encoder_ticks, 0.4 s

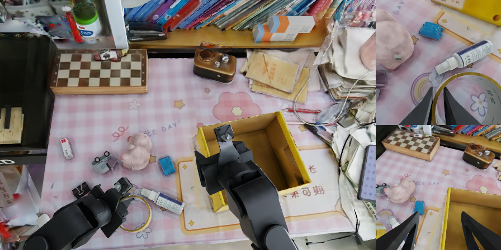R joints -26 14 28 -102 -20 -12 67, 521 -101 200, 74 25 -62, 33 -94 1, 59. L joints 18 -16 -19 86 26 -36 -56, 455 90 57, 41 -54 -73, -80 -60 0, 14. Camera 319 10 772, 42 -10 -90, -7 -99 8
1747,2212,2361,888,1825,1910,2810,59,2248,1864,1837,3022,2344,1637,1407,14

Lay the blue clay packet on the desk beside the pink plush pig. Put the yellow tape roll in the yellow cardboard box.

1747,2212,2361,888,1825,1910,2810,60,2239,1859,1831,3000,2329,1633,1423,0
